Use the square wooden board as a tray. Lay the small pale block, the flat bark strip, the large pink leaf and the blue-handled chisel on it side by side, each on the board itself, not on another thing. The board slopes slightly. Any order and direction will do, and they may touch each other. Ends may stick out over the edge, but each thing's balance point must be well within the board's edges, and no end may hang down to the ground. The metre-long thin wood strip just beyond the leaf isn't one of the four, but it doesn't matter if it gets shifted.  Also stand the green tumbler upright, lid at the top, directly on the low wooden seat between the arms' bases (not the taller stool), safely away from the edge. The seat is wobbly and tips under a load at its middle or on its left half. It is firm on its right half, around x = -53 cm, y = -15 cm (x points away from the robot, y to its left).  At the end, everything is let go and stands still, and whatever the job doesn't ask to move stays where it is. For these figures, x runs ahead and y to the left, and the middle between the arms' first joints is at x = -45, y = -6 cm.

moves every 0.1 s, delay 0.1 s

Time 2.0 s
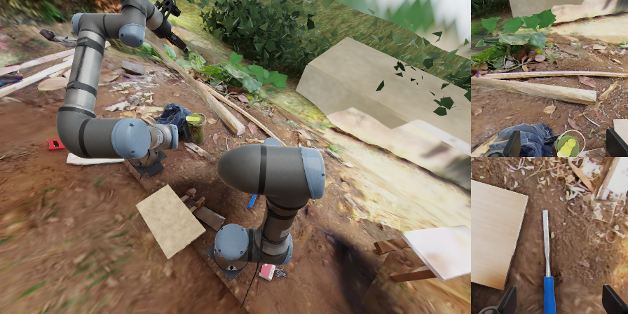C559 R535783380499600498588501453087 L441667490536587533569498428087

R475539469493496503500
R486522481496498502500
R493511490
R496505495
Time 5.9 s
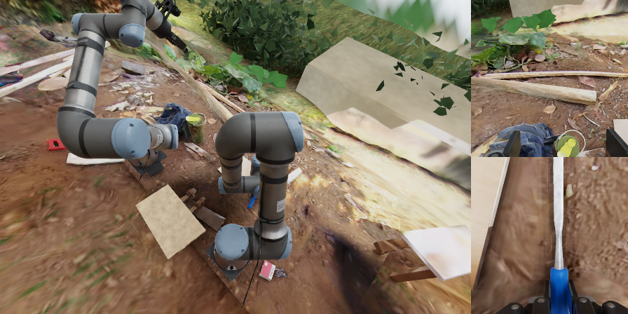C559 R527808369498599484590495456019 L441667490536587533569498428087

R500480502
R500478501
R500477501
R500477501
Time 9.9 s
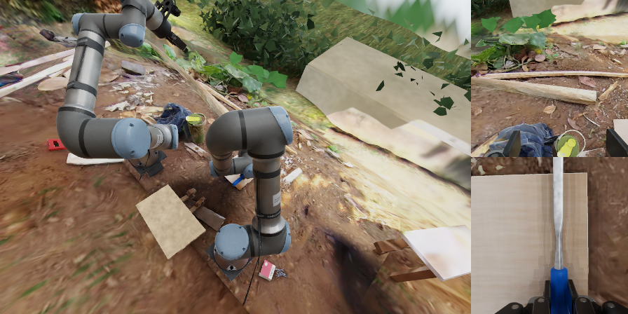C559 R512806398496600491569496428019 L441667490536587533569498428087

R500509499
R500506500
R500503500500500501514
R500501500500500501511
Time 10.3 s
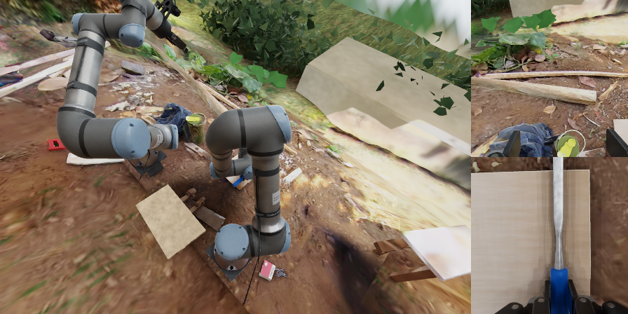C559 R512809397496600491569496428020 L441667490536587533569498428087

R500500500500500501511
R501500501501500500511
R501500501501501500507
hold
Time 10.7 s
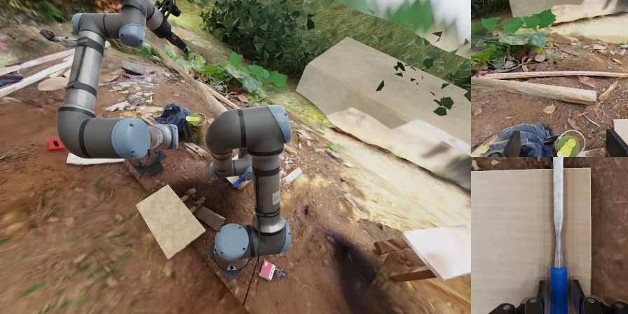C559 R512809397495599491569497428031 L441667490536587533569498428087

hold
hold
hold
hold
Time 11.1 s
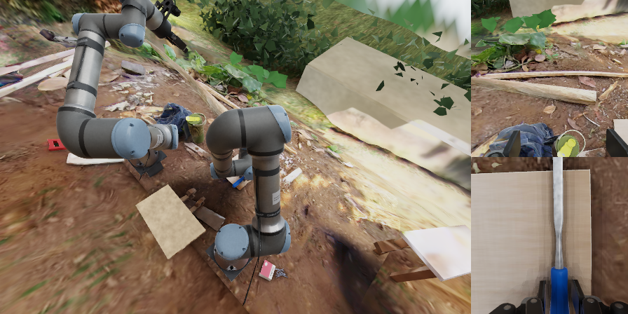C559 R512809398495600492569497427030 L441667490536587533569498428087

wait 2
R500494500
R500489501
R500483501
R500479503
R500477503500499500523
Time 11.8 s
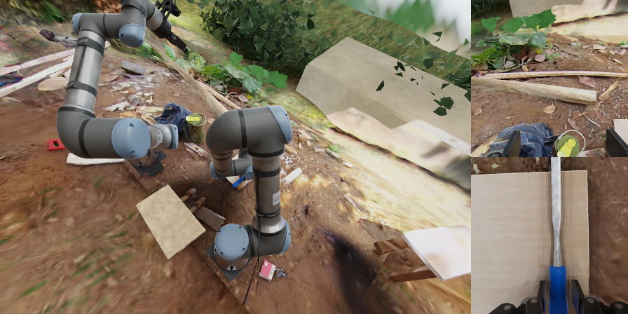C559 R512807397495600491568497427030 L441667490536587533569498428087

R501476503500499500523
R501476503500499500523
R501475504500500500523
R501481503500500500510
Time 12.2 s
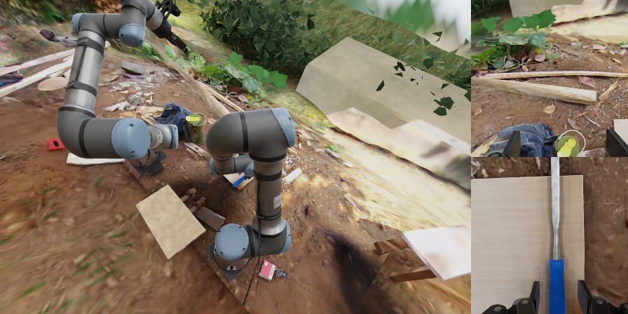C559 R512802398496599491569497427049 L441667490536587533569498428087

R500487503
R500492502
R500495502
R500497502
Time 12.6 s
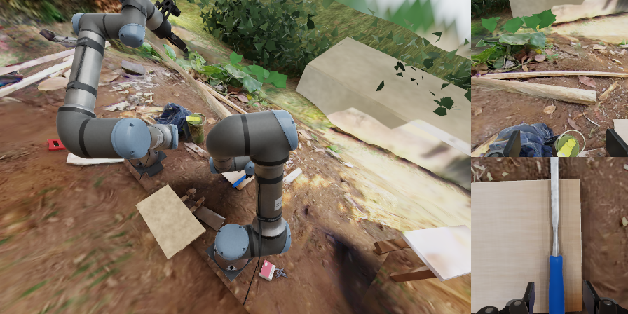C559 R512799398496599491569496427054 L441667490536587533569498428087

R500498502
R500498501
hold
hold
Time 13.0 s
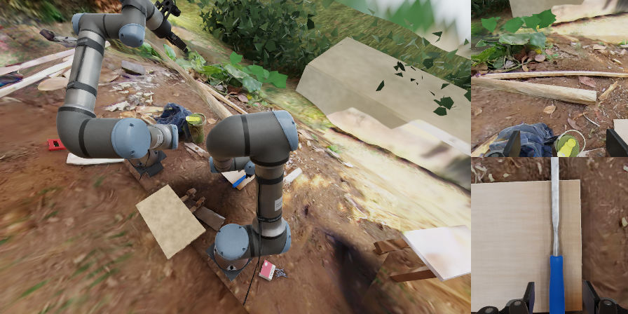C559 R512798398496599491569496427054 L441667490536587533569498428087

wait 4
R500501504
R500502515499504500500
R501504533499509500500
R502507554498515500500
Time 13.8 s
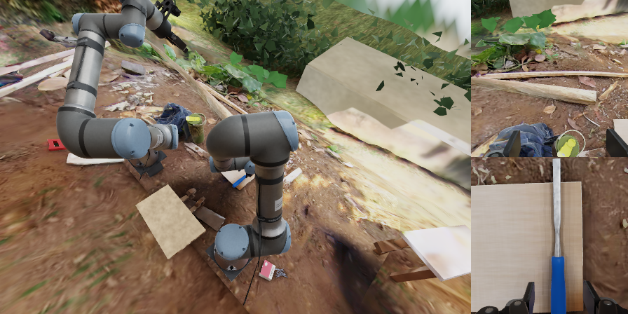C559 R512798400495600491568497427054 L441667490536587533569498428087

R504510573497521499500
R507512591495526499500
R510513603494531498500
R515514611494534498500
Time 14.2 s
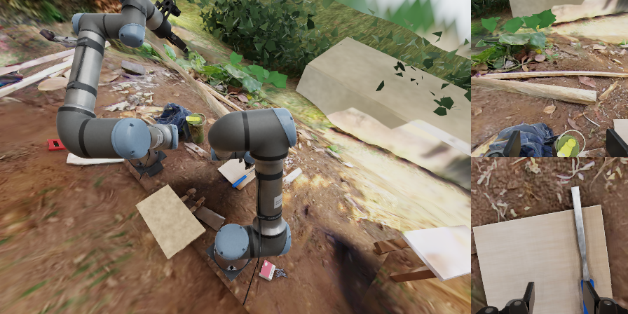C559 R513800416494599490556495417054 L441667490536587533569498428087

R519514613493536498500
R523514612493537498500
R526514606493537498500
R528513596493535498500
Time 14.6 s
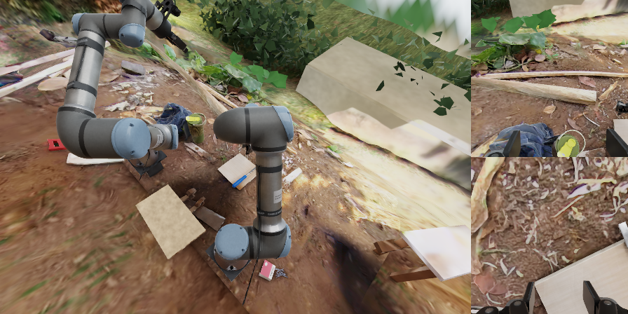C559 R518803443493599486529489405054 L441667490536587533569498428087

R528512584494533497500
R527510571494529498500
R523509556495524498500
R518507540496518498500
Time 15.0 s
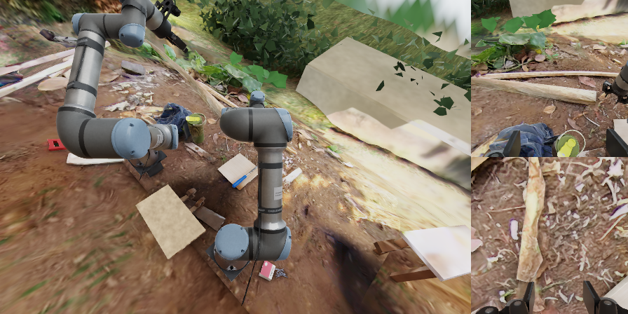C559 R524805464490598484502484401054 L441667490536587533569498428087

R512505524498512499500
R507504513499507499500
R503503506499503500500
R501502503
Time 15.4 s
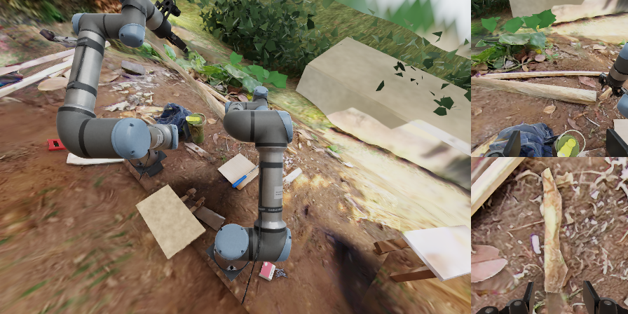C559 R528806472489598483490482402054 L441667490536587533569498428087

R501502501
hold
hold
hold
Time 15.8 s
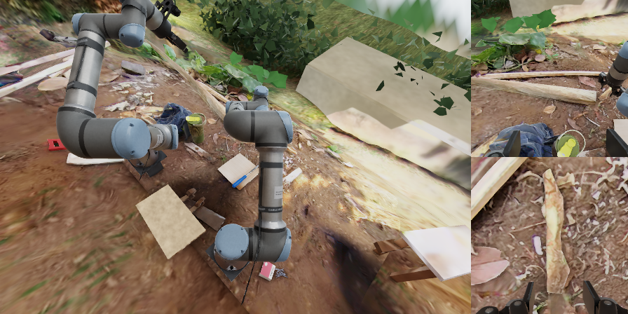C559 R528806472489598482490481402054 L441667490536587533569498428087

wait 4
R499505498501500500500
R499510496
R498515494
R498519494502501500500
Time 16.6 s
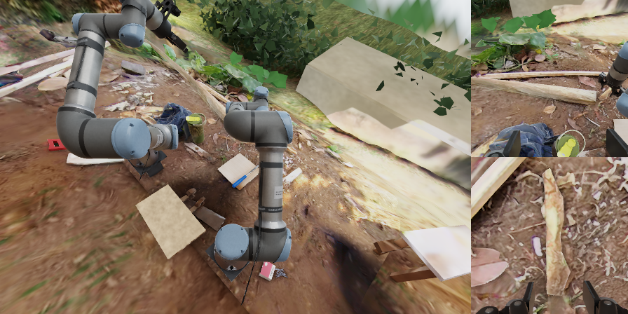C559 R528807472489598482490481402054 L441667490536587533569498428087

R498521494
R497522494
R497522495
R496522496
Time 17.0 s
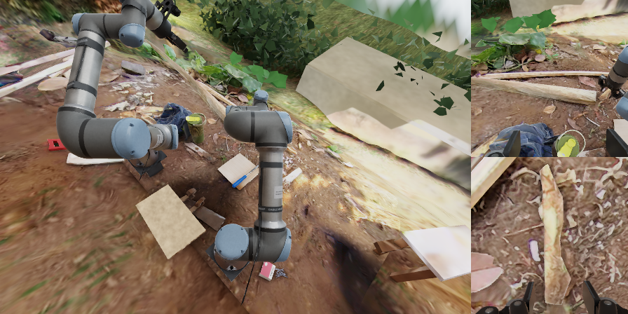C559 R528812470489598484489483402054 L441667490536587533569498428087

R496520496
R496518497
R497515497
R497513498
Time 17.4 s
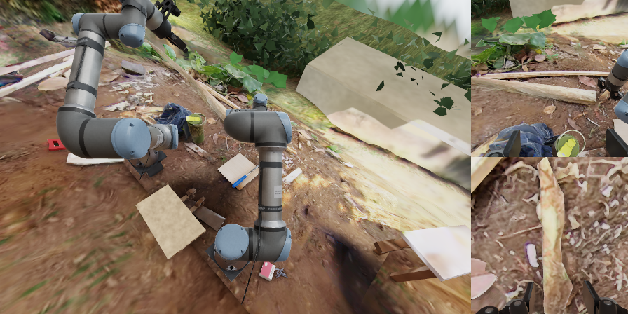C559 R528817469489598484489483402054 L441667490536587533569498428087

R498509498
R498506499
R498504499
R498502500
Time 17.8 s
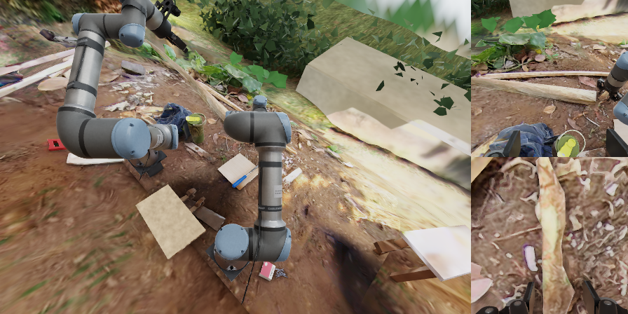C559 R527820469489598484489483402054 L441667490536587533569498428087

R498501500500500500460
R499501500500500500460
R499501500500500500460
hold
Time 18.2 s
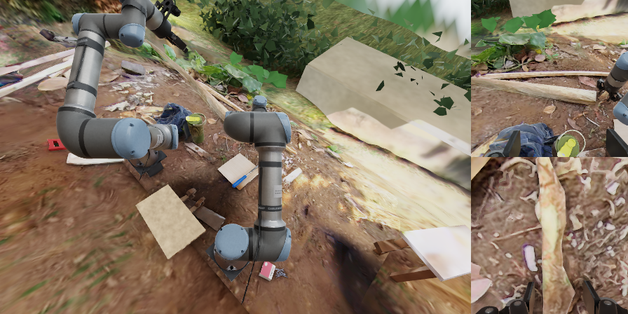C559 R527820469489598484489483402047 L441667490536587533569498428087

R499500500500500500460
R499500500500500500465
R500500500500500500465
R500500500500500500465
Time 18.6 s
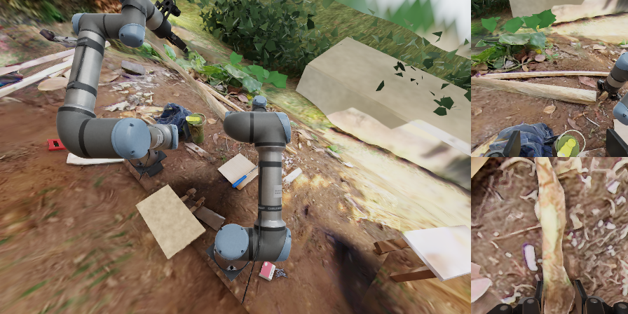C559 R527820469489598484489483402035 L441667490536587533569498428087

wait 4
R501496500
R501492501
R501487501
R502482502
R502478503
R502476502
R501476502
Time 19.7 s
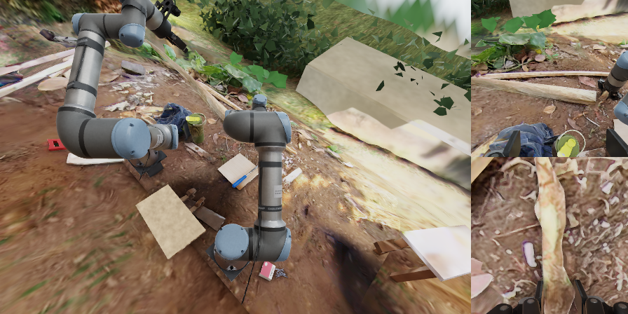C559 R527817469489598484489483402035 L441667490536587533569498428087

R501475501
R501475501
R501475501
R501480501
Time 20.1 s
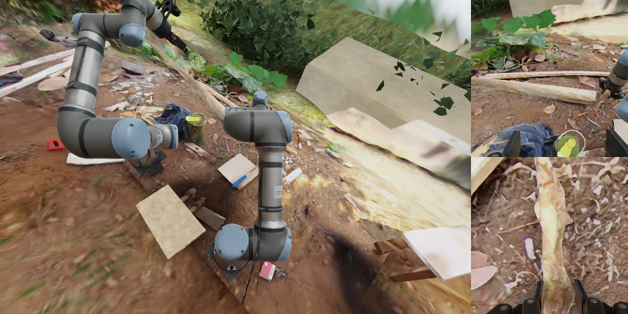C559 R527812469489598484489483402035 L441667490536587533569498428087

R501485501
R501490501
R501493501
R501496501
